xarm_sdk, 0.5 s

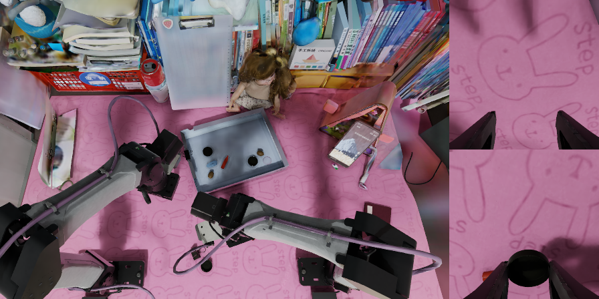R 120 -34 52, 0 1 -100, 95 31 1, 31. L 227 165 68, -1 1 -100, -29 -96 -1, 45. Camera 48 -6 822, 37 -1 -93, -2 -100 0
right.set_servo_cartesian([119.7, -33.7, 52.4, 179.6, -0.4, 107.8])
right.set_gripper_position(291)
left.set_servo_cartesian([226.8, 165.0, 68.5, -179.7, 0.6, -16.9])
left.set_gripper_position(426)

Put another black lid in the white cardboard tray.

right.set_servo_cartesian([118.7, -35.5, 60.4, 180.0, 0.0, 107.8])
right.set_gripper_position(173)
left.set_servo_cartesian([210.9, 191.6, 78.0, -179.7, -0.3, -17.3])
